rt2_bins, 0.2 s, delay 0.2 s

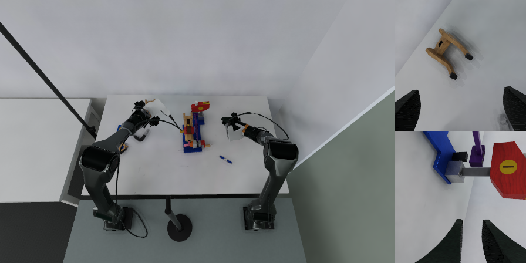R 454 -190 97, 63 68 -37, 32 21 93, 22. L 480 201 127, 66 8 -75, -52 -67 -53, 82. Camera -120 -36 980, 50 -1 -87, 0 -100 1

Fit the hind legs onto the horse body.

0 128 128 128 128 128 128 198 141 130 123 108 128 148 32
